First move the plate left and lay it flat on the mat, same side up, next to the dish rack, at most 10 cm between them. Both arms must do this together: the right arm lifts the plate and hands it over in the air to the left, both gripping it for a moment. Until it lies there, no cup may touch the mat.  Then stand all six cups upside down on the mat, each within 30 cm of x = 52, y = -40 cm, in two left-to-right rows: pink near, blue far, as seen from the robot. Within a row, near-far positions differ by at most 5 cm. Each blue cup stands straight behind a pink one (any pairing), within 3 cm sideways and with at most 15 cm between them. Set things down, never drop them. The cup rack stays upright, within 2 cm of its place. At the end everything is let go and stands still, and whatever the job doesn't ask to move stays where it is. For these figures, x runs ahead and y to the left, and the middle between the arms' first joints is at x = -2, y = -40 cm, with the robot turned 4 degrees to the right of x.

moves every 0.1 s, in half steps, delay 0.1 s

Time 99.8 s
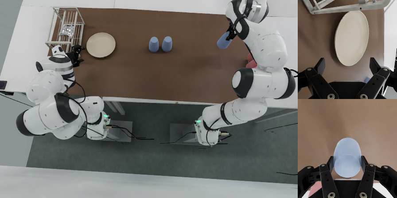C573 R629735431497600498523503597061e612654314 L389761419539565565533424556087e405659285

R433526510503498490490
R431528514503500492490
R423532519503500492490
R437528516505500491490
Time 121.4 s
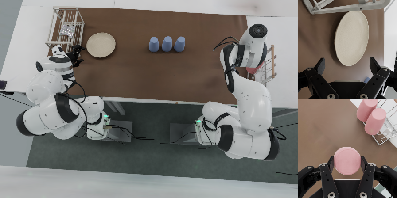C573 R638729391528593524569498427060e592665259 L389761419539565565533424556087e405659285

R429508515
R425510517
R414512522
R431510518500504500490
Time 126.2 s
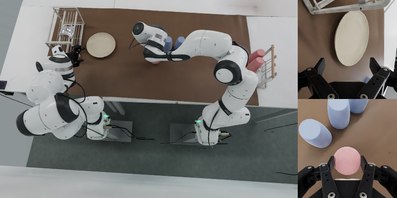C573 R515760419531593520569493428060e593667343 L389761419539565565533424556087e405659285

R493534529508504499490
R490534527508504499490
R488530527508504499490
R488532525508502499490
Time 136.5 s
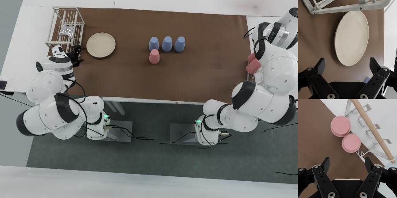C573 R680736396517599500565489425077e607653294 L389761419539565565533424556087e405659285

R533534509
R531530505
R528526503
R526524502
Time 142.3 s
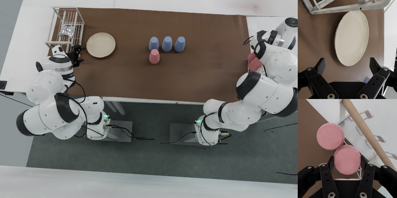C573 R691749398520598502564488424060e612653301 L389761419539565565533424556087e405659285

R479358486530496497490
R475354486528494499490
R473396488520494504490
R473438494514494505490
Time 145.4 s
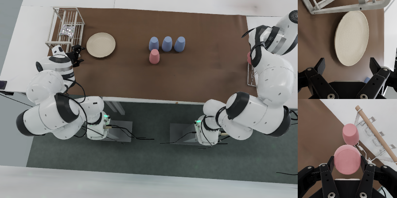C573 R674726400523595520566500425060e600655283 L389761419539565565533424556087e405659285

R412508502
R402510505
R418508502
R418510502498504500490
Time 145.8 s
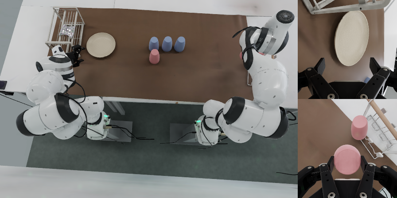C573 R662727402522595520566500425060e598655281 L389761419539565565533424556087e405659285

R414510502
R404514503
R422510501
R420510499
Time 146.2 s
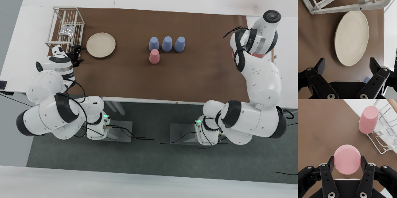C573 R651730405523595519567499425060e596656279 L389761419539565565533424556087e405659285

R416510500
R406512503
R424508501
R422508501
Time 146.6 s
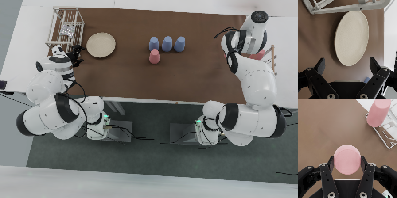C573 R639732406522596519567499425060e595656278 L389761419539565565533424556087e405659285

R418508502
R406512505
R424508501
R422508503500504498490
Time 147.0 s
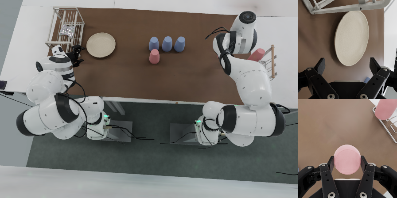C573 R628735408522596519567499425060e594657278 L389761419539565565533424556087e405659285

R420510505
R408514508
R424510507
R423514511
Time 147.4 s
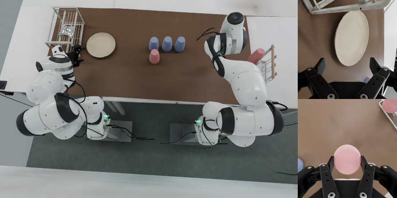C573 R617737409524595519567499425060e593657278 L389761419539565565533424556087e405659285

R419516513
R407520519498506502490
R421514519
R418512524
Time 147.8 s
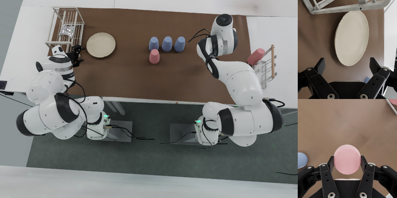C573 R606740409524595519566498425060e593657279 L389761419539565565533424556087e405659285

R412510528
R402512529
R418510526
R414510526
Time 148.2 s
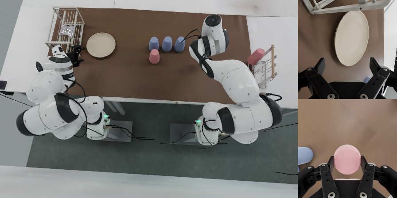C573 R595742411524595519566498425060e592656282 L389761419539565565533424556087e405659285

R410510528
R400512529
R418510526
R416510528498502500490
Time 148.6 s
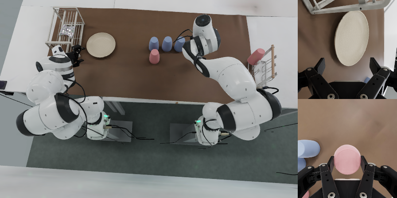C573 R584745413523595518566498425060e592655287 L389761419539565565533424556087e405659285

R414510528
R404512531
R426508527
R426508529499502494490
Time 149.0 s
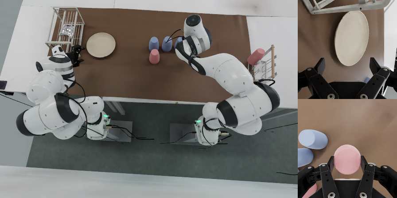C573 R571748415521596518566499425060e593654293 L389761419539565565533424556087e405659285

R424508529499502494490
R412510530499504494490
R428506527499504494490
R426508529499504494490
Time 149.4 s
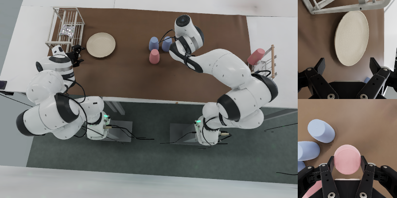C573 R560750417522596518566499425060e593654300 L389761419539565565533424556087e405659285

R423508531499502494490
R411512532
R426508527
R432526526
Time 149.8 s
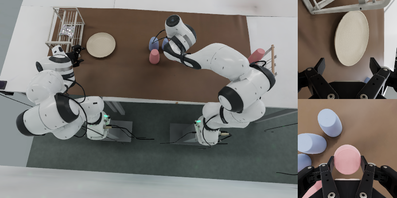C573 R549753419523596517566498425060e595654310 L389761419539565565533424556087e405659285

R444536525
R448542525502504496490
R450542523
R462526520
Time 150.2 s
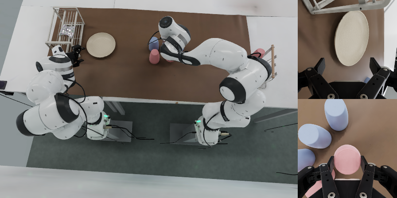C573 R542758420523596516566497425060e597656320 L389761419539565565533424556087e405659285

R474522518
R486518517506504495490
R492518517506502495490
R491518515508502495490
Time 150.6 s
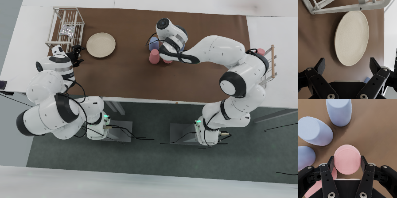C573 R539763421522596515566496425060e598657326 L389761419539565565533424556087e405659285

R489518515508502495490
R489516515508502495490
R489518515508502497490
R492520517508502497490
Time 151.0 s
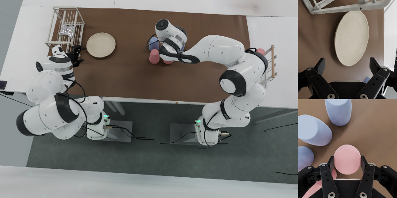C573 R539765421523596514565495424060e598658328 L389761419539565565533424556087e405659285

R492520517508502497490
R493516517508500497490
R491510515508500497490
R493506515508500495490
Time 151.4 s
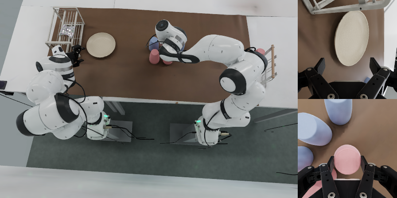C573 R539767421523596514565495424060e598659329 L389761419539565565533424556087e405659285

R493504515510500495490
R493504515510502495490
R493504513506502497490
R495502509
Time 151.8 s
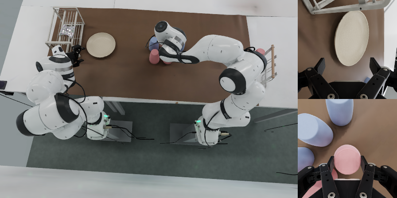C573 R539768422524596516565496424060e598659329 L389761419539565565533424556087e405659285

R497500508
R499498508
R499496506
R498498502
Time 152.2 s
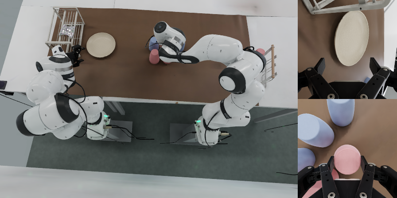C573 R538768423525595517565497424060e598659330 L389761419539565565533424556087e405659285

hold
hold
hold
hold
R502498498500500500518
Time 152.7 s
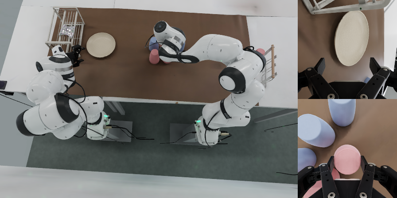C573 R538768423524596517565497424060e598659331 L389761419539565565533424556087e405659285

R502498498500500500518
R502498498500500500518
R502498498500500500512
hold
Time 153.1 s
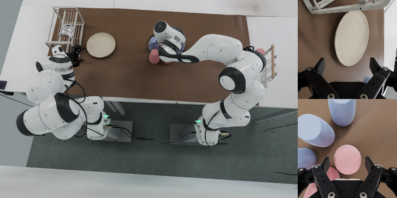C573 R538768423524596517565497424078e598659331 L389761419539565565533424556087e405659285

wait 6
R497470494
R493440491
R503400488
R512372481
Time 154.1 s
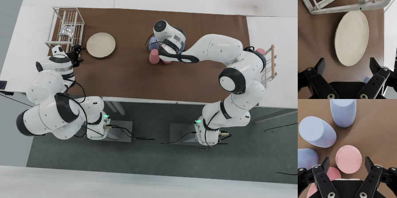C573 R537764424524595518564498423077e598659329 L389761419539565565533424556087e405659285

R552370479496500500500
R588380478494502503500
R609418482492506503500
R617452483492506505500
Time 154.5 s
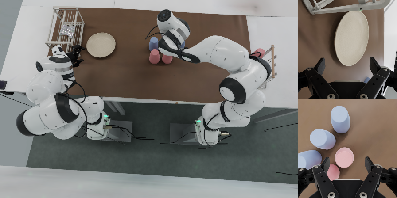C573 R543746423524596517563498423077e596655318 L389761419539565565533424556087e405659285

R611480482490508505500
R581496481490506505500
R577500481491504507500
R579498481491504507500
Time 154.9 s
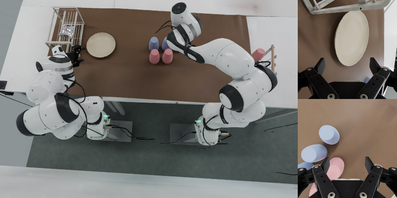C573 R559741423523596513560496420077e596654309 L389761419539565565533424556087e405659285

R591494480491506509500
R575492481493506507500
R576490479493506507500
R578490479493506507500
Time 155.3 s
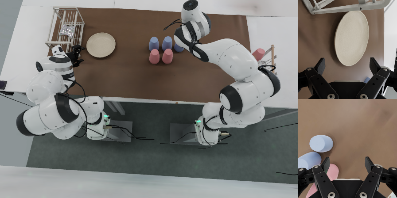C573 R571741423522597509557495418077e597654306 L389761419539565565533424556087e405659285

R586490478491506509500
R570492479493504509500
R572492479493504509500
R574492479491504511500
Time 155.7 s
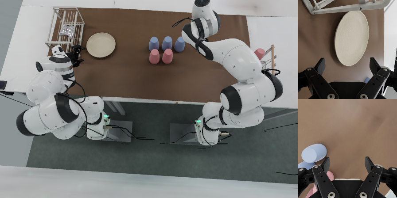C573 R583739422521598505554493416077e598653304 L389761419539565565533424556087e405659285

R582492478491506511500
R567494482493504511500
R567494482493504511500
R571494481493504511500
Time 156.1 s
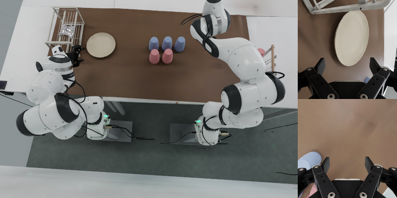C573 R595738422519598502550492414077e599653303 L389761419539565565533424556087e405659285

R581494481491506511500
R563494482493504511500
R563494484493504511500
R565492486493504511500
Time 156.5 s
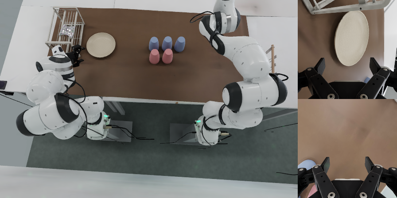C573 R608737421517599498547490412077e600653303 L389761419539565565533424556087e405659285

R575490487491504513500
R561490490493504513500
R564492494493504513500
R564494496493504513500
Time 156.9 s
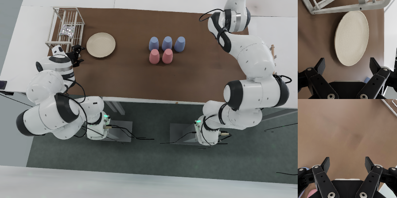C573 R620736419515599495544489411077e602653303 L389761419539565565533424556087e405659285

R574496499491504513500
R558498503491502513500
R563502506491502513500
R569502508491502513500
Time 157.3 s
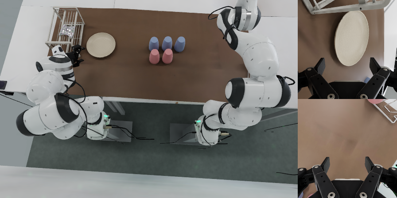C573 R631735417513599493541488410077e604653305 L389761419539565565533424556087e405659285

R581502507491504513500
R567502506493502513500
R571502508491502511500
R575504507491502511500
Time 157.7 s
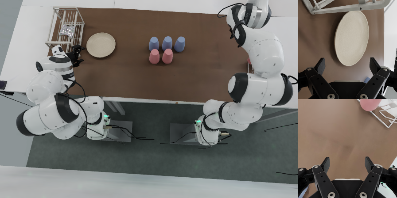C573 R642735417509599490538487409077e607653309 L389761419539565565533424556087e405659285

R585502506491504511500
R571504508493502509500
R575504507493502509500
R579504507491500509500
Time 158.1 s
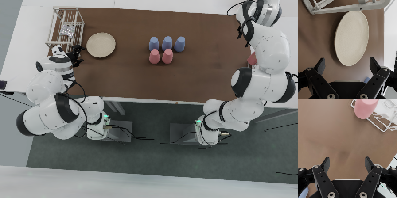C573 R653734417506599487535486407077e611654313 L389761419539565565533424556087e405659285

R591504504491502507500
R577504505491500507500
R581506507491500507500
R585506506491500507500
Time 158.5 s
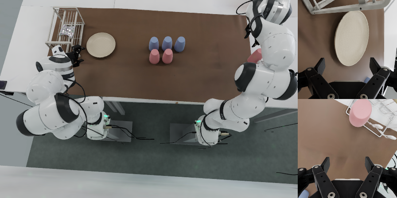C573 R665734417502599485533485407077e616655317 L389761419539565565533424556087e405659285

R597506505490502505500
R581506505490500505500
R583508504490500505500
R587510504490500505500
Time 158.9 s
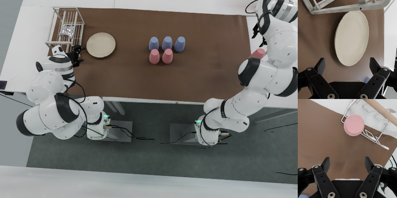C573 R676734417500598483530484406077e621657323 L389761419539565565533424556087e405659285

R591510504491500507500
R579510505493500507500
R561526504492498505500
R543538504494498505500
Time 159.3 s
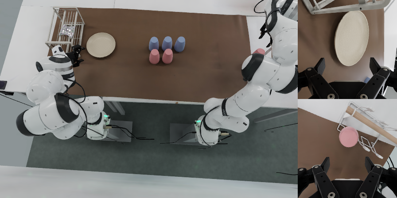C573 R688735416498598480527482406077e626660328 L389761419539565565533424556087e405659285

R528544501494496503500
R522540500494496503500
R522536500496494500500
R522532502
